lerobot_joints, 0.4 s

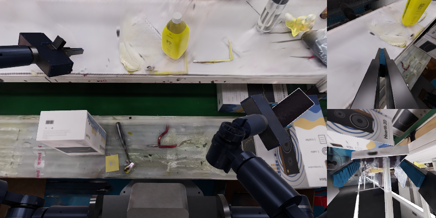R joints 74 104 118 101 127 -74 120, 332 -401 525, 34 -74 -58, 91 40 3, 80. L joints -75 57 77 -88 -1 -47 -130, 544 282 582, 53 -53 -66, -70 -72 1, 0. Camera 74 -10 1261, 36 0 -93, 0 -100 0
{"right_j1.pos": 73.6, "right_j2.pos": 103.9, "right_j3.pos": 117.5, "right_j4.pos": 100.7, "right_j5.pos": 127.4, "right_j6.pos": -74.1, "right_j7.pos": 119.9, "right_grip.pos": 86, "left_j1.pos": -75.4, "left_j2.pos": 56.9, "left_j3.pos": 77.0, "left_j4.pos": -88.2, "left_j5.pos": -1.2, "left_j6.pos": -46.9, "left_j7.pos": -129.8, "left_grip.pos": 0}

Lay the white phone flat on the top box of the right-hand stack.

{"right_j1.pos": 71.8, "right_j2.pos": 103.8, "right_j3.pos": 114.0, "right_j4.pos": 101.0, "right_j5.pos": 128.2, "right_j6.pos": -74.9, "right_j7.pos": 122.0, "right_grip.pos": 42, "left_j1.pos": -75.4, "left_j2.pos": 56.9, "left_j3.pos": 77.0, "left_j4.pos": -88.2, "left_j5.pos": -1.2, "left_j6.pos": -46.9, "left_j7.pos": -129.8, "left_grip.pos": 0}
